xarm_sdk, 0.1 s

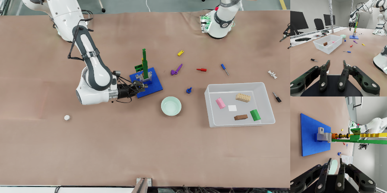R 494 12 144, -32 81 -49, -24 43 87, 30. L 243 817 177, 50 -74 -45, -83 -56 1, 49. Camera 871 50 1022, -35 -4 -94, 0 100 -4
right.set_servo_cartesian([494.1, 11.7, 144.3, 119.2, 3.2, -156.7])
right.set_gripper_position(299)
left.set_servo_cartesian([243.4, 816.7, 177.2, 178.2, -63.2, -54.2])
left.set_gripper_position(486)

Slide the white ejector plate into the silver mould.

right.set_gripper_position(297)
left.set_servo_cartesian([282.0, 863.5, 113.2, 179.3, -65.1, -55.8])
left.set_gripper_position(487)
